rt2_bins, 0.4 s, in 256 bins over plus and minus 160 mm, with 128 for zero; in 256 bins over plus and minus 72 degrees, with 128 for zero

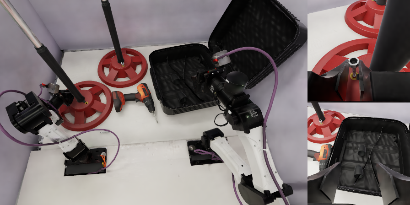R 212 -244 331, 94 27 -20, 28 -96 0, 67. L 339 388 103, 88 -48 -5, -48 -88 2, 18. Camera -200 -33 870, 49 -2 -87, -7 -100 -2

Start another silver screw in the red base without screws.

0 128 128 128 128 128 128 72 124 129 127 128 128 128 255
